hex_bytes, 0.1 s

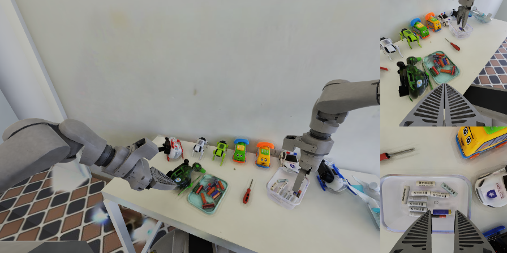R 441 524 456, 1 100 0, 72 0 70, 55. L -71 432 380, 62 74 25, 37 0 -93, 0. Base. Camera 566, -1 46 89, 100 2 0

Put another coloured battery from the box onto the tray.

8147F981D8097FE7FE8828018047FF800800800FFF800800800
